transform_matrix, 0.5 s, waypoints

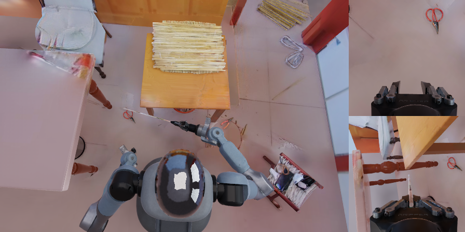R 364 48 530, 29 90 -33, -16 -29 -94, 8. L 188 361 261, 26 22 -94, 62 -78 -1, 45. Camera 48 17 1706, 29 2 -96, 6 -100 0
right matrix: 0.943 -0.157 0.293 0.364 -0.328 -0.293 0.898 0.048 -0.055 -0.943 -0.328 0.530; gripper: 0.008
left matrix: 0.739 0.620 0.264 0.188 0.582 -0.785 0.215 0.361 0.340 -0.006 -0.940 0.261; gripper: 0.045

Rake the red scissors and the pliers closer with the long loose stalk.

right matrix: 0.911 -0.319 0.262 0.391 -0.383 -0.415 0.825 0.106 -0.154 -0.852 -0.500 0.504; gripper: 0.000
left matrix: 0.742 0.616 0.264 0.188 0.576 -0.788 0.217 0.361 0.342 -0.009 -0.940 0.261; gripper: 0.044
